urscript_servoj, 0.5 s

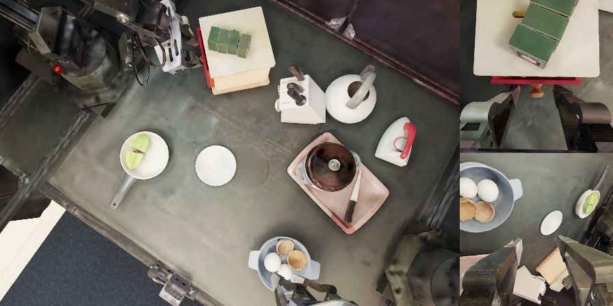R joints 40 -17 38 -31 45 -48, -161 -151 186, 0 57 -82, -27 79 55, 41. L joints 27 -25 60 17 35 151, 147 252 92, 29 -29 -91, -71 -70 0, 46. Camera -101 1 726, 14 9 -99, 53 -84 0
servoj([0.7028, -0.2936, 0.6571, -0.5426, 0.7793, -0.8305]) # right
rq_move(88) # right
servoj([0.4690, -0.4414, 1.0451, 0.2966, 0.6090, 2.6379]) # left
rq_move(69) # left

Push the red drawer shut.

rq_move(85) # right
servoj([0.4914, -0.3854, 1.0070, 0.2881, 0.5738, 2.6666]) # left
rq_move(68) # left
